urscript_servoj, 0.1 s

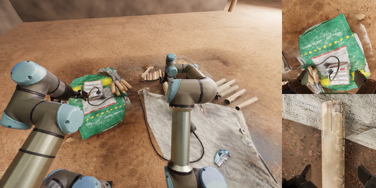R joints 82 -42 62 -110 -90 -7, 792 -256 67, 0 1 -100, 0 100 1, 88. L joints 73 -126 112 -103 -81 -14, 376 346 418, 46 2 -89, 0 100 3, 87. Camera -84 19 906, 69 -2 -73, -6 -100 -4
servoj([1.4309, -0.7407, 1.0796, -1.9146, -1.5783, -0.1280]) # right
rq_move(0) # right
servoj([1.2705, -2.1991, 1.9621, -1.7999, -1.4209, -0.2462]) # left
rq_move(1) # left

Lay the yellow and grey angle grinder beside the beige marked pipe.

servoj([1.4311, -0.7447, 1.0818, -1.9152, -1.5785, -0.1280]) # right
